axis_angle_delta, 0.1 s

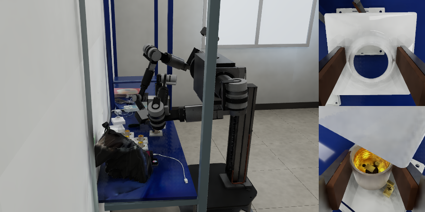R 358 -10 30, -42 75 -51, 87 49 0, 33. L 340 18 112, -2 -20 -98, -100 10 0, 45. Camera 526 1773 847, -10 -93 -34, -99 11 0

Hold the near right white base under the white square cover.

right position: 0.0 0.0 0.0; gripper: 0.0
left position: 0.0 -0.1 -0.2; rotation: -0.29 0.84 -0.45 0.2; gripper: 0.0
